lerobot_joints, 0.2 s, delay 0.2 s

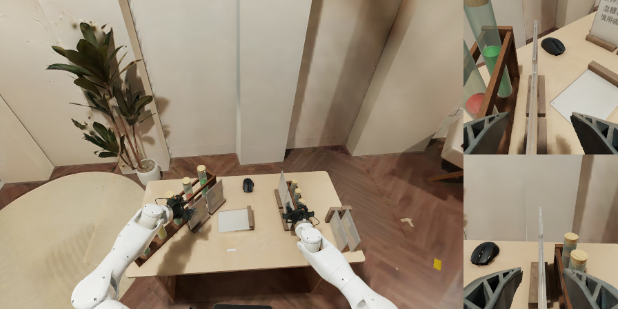R joints -48 -35 34 -93 71 8 -26, 632 -255 213, 95 9 -30, 10 -99 1, 43. L joints 16 -28 -7 -79 -71 26 -23, 600 249 217, 62 -50 -60, -62 -79 1, 53. Camera -59 8 1243, 71 3 -71, 3 -100 -2
{"right_j1.pos": -48.2, "right_j2.pos": -34.5, "right_j3.pos": 33.6, "right_j4.pos": -93.4, "right_j5.pos": 71.3, "right_j6.pos": 8.4, "right_j7.pos": -26.2, "right_grip.pos": 51, "left_j1.pos": 15.7, "left_j2.pos": -27.8, "left_j3.pos": -7.2, "left_j4.pos": -79.4, "left_j5.pos": -70.9, "left_j6.pos": 25.6, "left_j7.pos": -23.1, "left_grip.pos": 62}

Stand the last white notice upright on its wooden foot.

{"right_j1.pos": -42.2, "right_j2.pos": -47.6, "right_j3.pos": 31.2, "right_j4.pos": -93.3, "right_j5.pos": 75.3, "right_j6.pos": 24.5, "right_j7.pos": -40.9, "right_grip.pos": 51, "left_j1.pos": 20.9, "left_j2.pos": -25.1, "left_j3.pos": -10.7, "left_j4.pos": -80.7, "left_j5.pos": -87.4, "left_j6.pos": 20.9, "left_j7.pos": -25.6, "left_grip.pos": 62}
